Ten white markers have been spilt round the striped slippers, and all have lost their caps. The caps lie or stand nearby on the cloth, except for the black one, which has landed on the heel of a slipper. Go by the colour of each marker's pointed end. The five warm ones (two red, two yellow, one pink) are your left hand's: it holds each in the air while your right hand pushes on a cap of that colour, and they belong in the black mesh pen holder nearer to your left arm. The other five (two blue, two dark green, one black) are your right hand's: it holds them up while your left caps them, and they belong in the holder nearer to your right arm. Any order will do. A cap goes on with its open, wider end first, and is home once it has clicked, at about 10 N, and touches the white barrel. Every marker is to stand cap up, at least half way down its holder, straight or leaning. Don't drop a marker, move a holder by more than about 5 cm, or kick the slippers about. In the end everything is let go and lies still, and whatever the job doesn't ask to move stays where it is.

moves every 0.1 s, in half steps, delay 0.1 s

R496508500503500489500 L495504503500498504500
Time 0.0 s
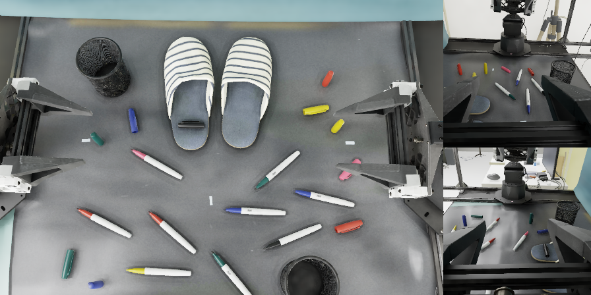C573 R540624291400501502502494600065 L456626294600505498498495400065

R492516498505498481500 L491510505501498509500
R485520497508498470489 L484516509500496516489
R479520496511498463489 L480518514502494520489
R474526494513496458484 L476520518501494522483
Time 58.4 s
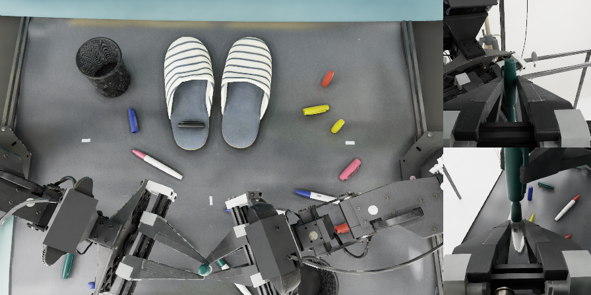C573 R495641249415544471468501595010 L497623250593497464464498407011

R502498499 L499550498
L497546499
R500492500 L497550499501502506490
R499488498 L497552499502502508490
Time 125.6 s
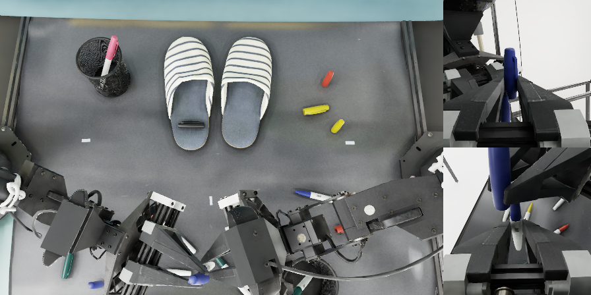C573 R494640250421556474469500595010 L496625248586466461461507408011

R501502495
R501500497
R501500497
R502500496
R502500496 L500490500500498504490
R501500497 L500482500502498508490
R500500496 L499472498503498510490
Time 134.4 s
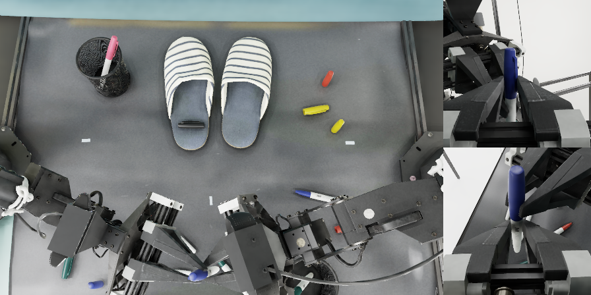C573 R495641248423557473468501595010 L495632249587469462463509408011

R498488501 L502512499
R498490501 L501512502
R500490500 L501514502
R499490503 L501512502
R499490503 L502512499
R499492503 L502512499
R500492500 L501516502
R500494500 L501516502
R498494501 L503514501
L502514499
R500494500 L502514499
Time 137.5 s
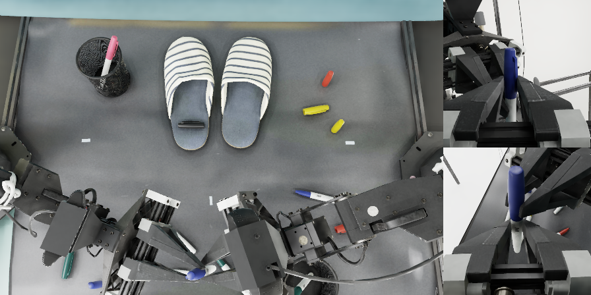C573 R494638249421555473468500595010 L494628249588471462463509408011

R503508501
R503508501
R503506501
R503506501
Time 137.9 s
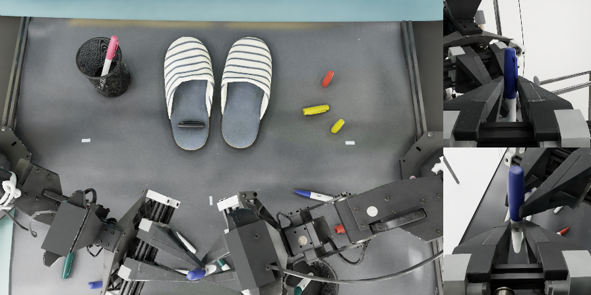C573 R494638249421555473468501595010 L494629249588472462463509407011

R501504502
R501504502
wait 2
R502504499 L498496501
hold
L499494498
L499496498
L499496498
L499496498
L499496498
hold
L499496498
hold
L499496498499500498517
L499496498499500498517
L500496500500500500514
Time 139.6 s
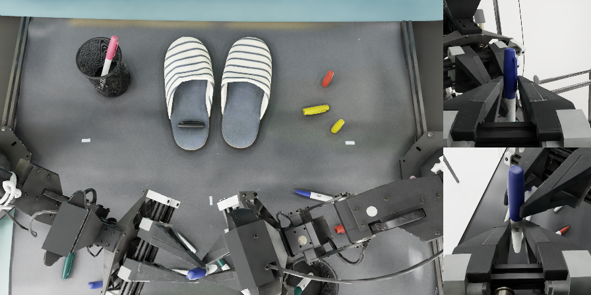C573 R494639249421556473468501595010 L494629248588472461462509408025

L502496508
L503498510
L503494510
L502496508
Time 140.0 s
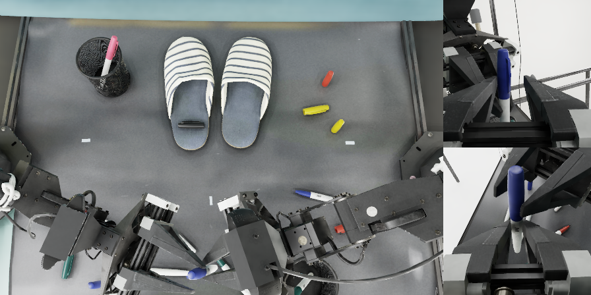C573 R494639249421556473468501595010 L494629248588472461462509408027

L498498508
L493502508
R520496495501498497491 L486504512
R541496490502494492491 L480502514
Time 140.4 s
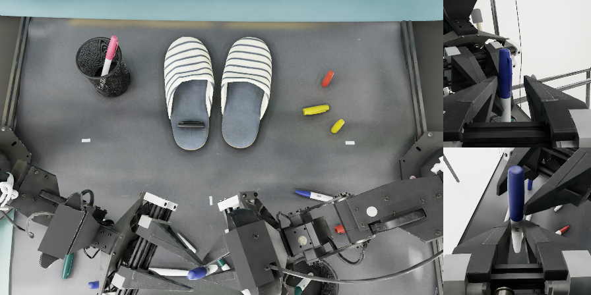C573 R495639249422556473468501595010 L493630248588472461462509408027

R564492484503490489491 L478502515495500503500
R577486474504488491491 L480504514490500510500
R573488474504488491491 L482506513489500513500
R575492473504486491491 L483506510487500517500
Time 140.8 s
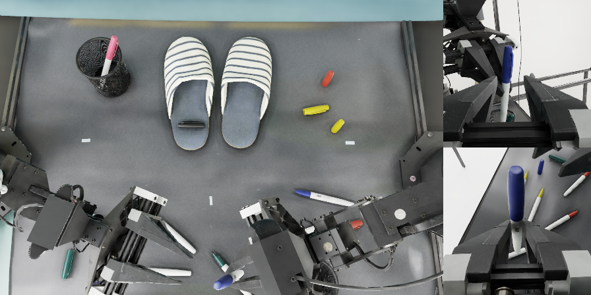C573 R505639246427562470463501593010 L489630251589474462462504408027

R577498474506484490491 L484510509484502521500
R581502472506484490491 L482512506481502523500
R558500480505488493491 L487510501487502517500
R555516484505488493491 L487510501487502517505
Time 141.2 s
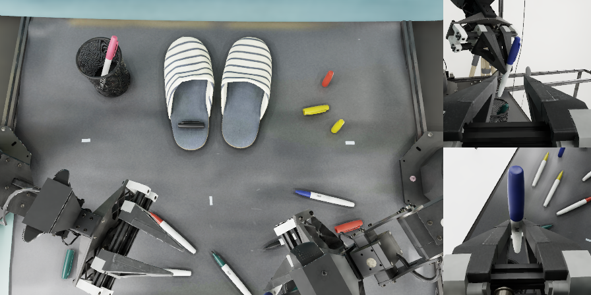C573 R518639240434567466455501589010 L487631253591480464462491408027

R557532488506488490491 L488512503484502521505
R567542484506486490491 L484516505481502523500
R548528486505490493491 L489512502488502516500
R533542497503494494491 L489514502488500516500
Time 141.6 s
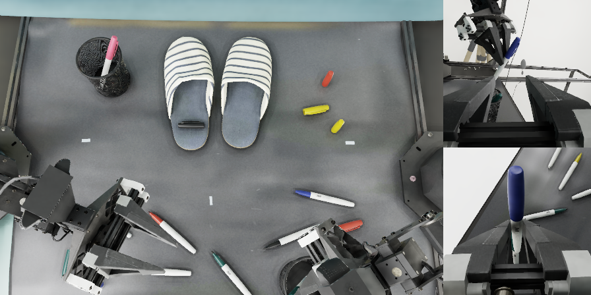C573 R528644238441572464449501586010 L484632254593487465463477410031

R525560507503498494491 L489516502485500518500
R524576509503498494491 L488518503482500522500
R517556506 L491514501488500516500
R514558504 L491516501488500516500
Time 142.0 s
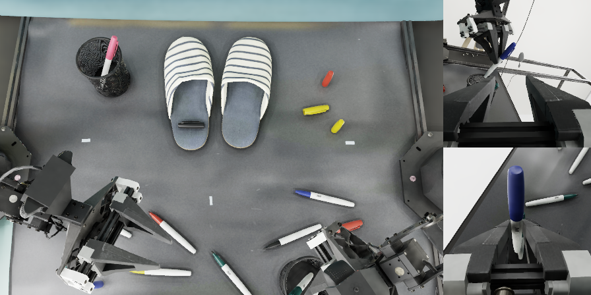C573 R532654238444574464447502585010 L482633256594493467467465412031

R513564506 L492520502487498517500
R513566506 L492520502486498520500
R510556506 L493518500488500516500
R506538503 L495512499493500511500
